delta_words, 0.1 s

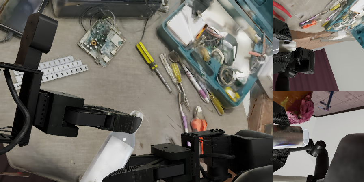R 172 505 23, -98 0 -18, 6 -96 -28, 47. L 219 481 113, 97 25 3, 24 -90 -36, 26. Camera 733, 41 86 30, 90 -43 0

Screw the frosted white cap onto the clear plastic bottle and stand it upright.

R away 3 tipaway 4 ccw 2 tipleft 8 close 44 L left 2 down 3 away 1 tipnear 6 cw 2 tipright 10 close 26
